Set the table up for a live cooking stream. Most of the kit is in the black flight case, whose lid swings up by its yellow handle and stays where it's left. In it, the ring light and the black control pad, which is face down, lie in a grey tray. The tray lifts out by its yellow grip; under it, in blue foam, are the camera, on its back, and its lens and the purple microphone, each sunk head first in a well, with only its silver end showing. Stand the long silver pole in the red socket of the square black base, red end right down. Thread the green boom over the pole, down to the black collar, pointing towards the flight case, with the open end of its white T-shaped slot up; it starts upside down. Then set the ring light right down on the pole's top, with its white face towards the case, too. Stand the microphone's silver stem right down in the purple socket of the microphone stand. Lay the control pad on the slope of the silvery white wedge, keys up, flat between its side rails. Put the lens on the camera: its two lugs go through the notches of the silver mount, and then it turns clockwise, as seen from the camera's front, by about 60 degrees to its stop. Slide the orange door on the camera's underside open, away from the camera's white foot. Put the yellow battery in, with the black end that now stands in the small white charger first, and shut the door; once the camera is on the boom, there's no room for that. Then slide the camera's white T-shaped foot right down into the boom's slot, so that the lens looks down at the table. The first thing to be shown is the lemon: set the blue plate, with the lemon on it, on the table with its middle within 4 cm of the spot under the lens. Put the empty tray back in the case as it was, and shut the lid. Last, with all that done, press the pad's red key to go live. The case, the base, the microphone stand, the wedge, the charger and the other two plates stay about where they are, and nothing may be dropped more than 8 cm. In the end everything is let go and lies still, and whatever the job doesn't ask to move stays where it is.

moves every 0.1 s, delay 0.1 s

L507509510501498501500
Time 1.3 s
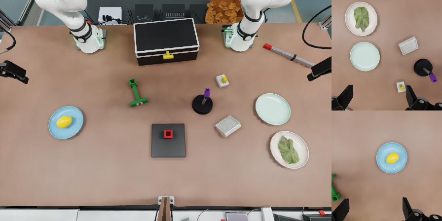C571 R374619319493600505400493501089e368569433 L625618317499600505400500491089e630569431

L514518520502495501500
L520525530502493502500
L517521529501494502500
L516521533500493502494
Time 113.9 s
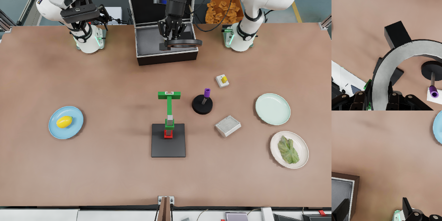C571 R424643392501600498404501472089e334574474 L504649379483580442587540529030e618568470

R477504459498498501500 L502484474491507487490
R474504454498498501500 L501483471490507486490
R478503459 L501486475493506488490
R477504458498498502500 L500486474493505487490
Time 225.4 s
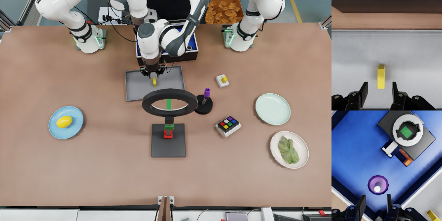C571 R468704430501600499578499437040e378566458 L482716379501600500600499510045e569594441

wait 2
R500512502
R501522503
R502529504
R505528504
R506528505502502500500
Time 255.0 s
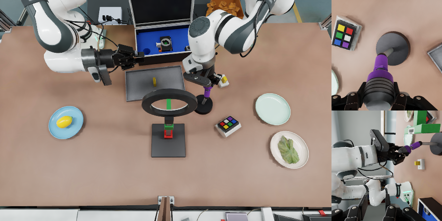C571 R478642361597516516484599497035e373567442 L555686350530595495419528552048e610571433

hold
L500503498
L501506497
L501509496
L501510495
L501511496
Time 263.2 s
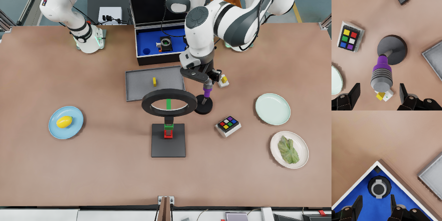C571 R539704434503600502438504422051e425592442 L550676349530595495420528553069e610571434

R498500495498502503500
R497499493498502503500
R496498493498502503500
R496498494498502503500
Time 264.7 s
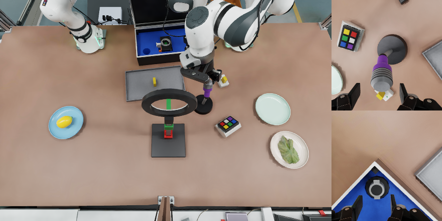C571 R538706434499600500437499422051e427595442 L551676349530595496420528553069e610571434

R502527504
R502524503
R502519501
R502515500
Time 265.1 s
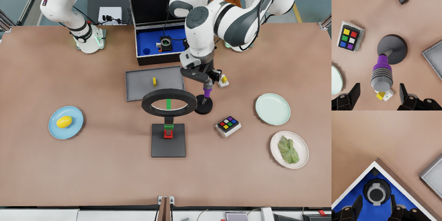C571 R538714435498600500437499422051e430598442 L551676349530595496420528553069e610571434

R502512500
R502509500
R501508501
R502508501
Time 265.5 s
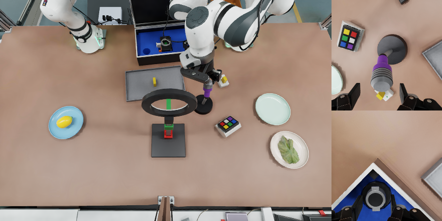C571 R538717434498600500437499422051e431599441 L551676349530595496420528553069e610571434

R501509501
R501509500
R501507500
R501505500
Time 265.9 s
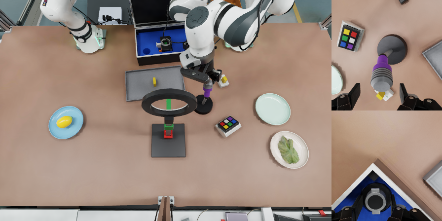C571 R538719435498600500438499422051e431600441 L551676349530595496420528553069e610571434

R501503500
R501501501
hold
R498501501
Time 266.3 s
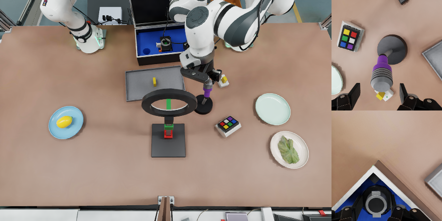C571 R539720434500600500437500422051e432600441 L551676349530595496420528553069e610571434

R497501501
R496501501
R496501501
R496501501
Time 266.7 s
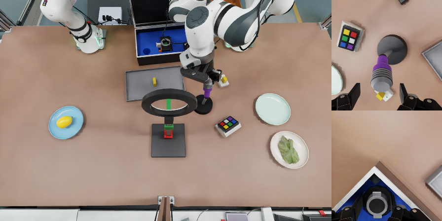C571 R540720434501600500437500422051e431600441 L551676349530595496420528553069e610571434

R496501501
R496501500
R497501500
R498501500
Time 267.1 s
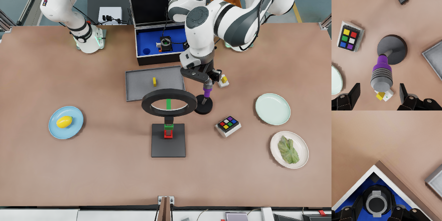C571 R539720435501600500438500422051e431600441 L551676349530595496420528553069e610571434

R498501500
hold
R499501500500500501460
R499501500500500501460
R499501500500500501460
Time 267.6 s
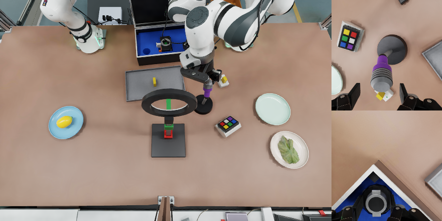C571 R539719434501600499437500422043e431599441 L551676349530595496420528553069e610571434

R499500501501500501464
R499500501501500501464
R499500501501500501464
hold
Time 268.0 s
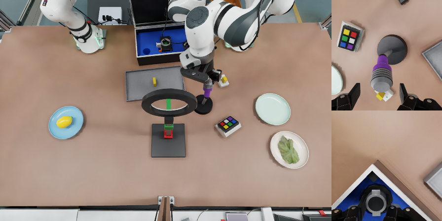C571 R539719434501600499437500422036e431599441 L551676349530595496420528553069e610571434

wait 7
R499487501 L497497502500498505500
R499475501 L494494504500496511500
R500462500 L493490507500494515500
R500451500 L495487509500493517500
R500440500 L497485511500493518500
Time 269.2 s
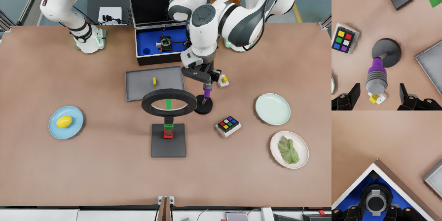C571 R538716435499600500437499422036e430598441 L547675349518598497414518548069e613569436

R501435499 L497485511500494518500
R502447499 L500489509501497512500
R501449495500500496490 L500491509501497511500
R503449492501500493490 L497492508501497510500
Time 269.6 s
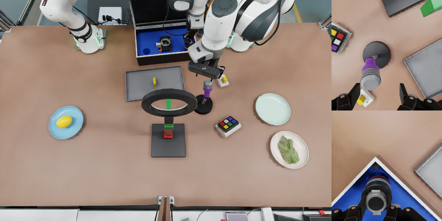C571 R537703435497600500437498423036e426593442 L546671351505600497410506542069e618567441

R504452492502500491490 L496493507501498510500
R498455483505503486490 L494489509501496513500
R491458475507505481490 L492484511501493516500
R486461466508507476490 L491480512502492518500
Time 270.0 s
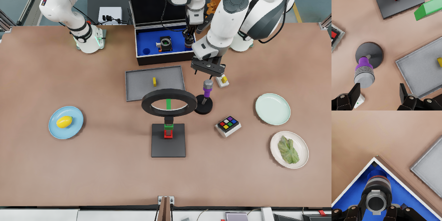C571 R536692432504600506433507426036e419587441 L543669353491600498407493536069e622566444

R481462460508509473490 L492478514502491518500
R484469470504506479490 L496483511501494513500
R483469471503507479490 L496485511501495513500
R486467473504508477490 L493486511502495514500
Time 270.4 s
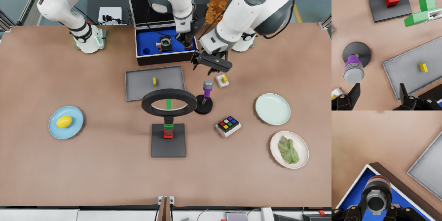C571 R530687422521597514430525433036e408579439 L540664355478597498406479528069e626566449

R493471478502506481490 L494489509502497511500
R489469469501507480490 L495489509502497512500
R488465465502509478490 L493488509502496513500
R493468470500507481490 L495490508501498511500
